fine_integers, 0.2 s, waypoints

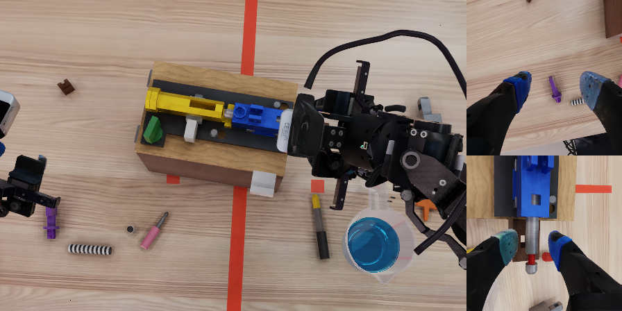R 336 -79 157, 38 46 -80, 92 -10 38, 29. L 269 261 181, 47 -9 -88, -26 -96 -4, 46. Camera 128 1 819, 24 1 -97, 6 -100 0
33579,-7925,15680,-20709,-20596,-9727,2927,26945,26123,18062,29895,-4161,7743,4616

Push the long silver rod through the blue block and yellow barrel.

33495,-9933,15280,-20726,-20784,-10099,3024,26963,26140,18079,29806,-4154,7781,4755
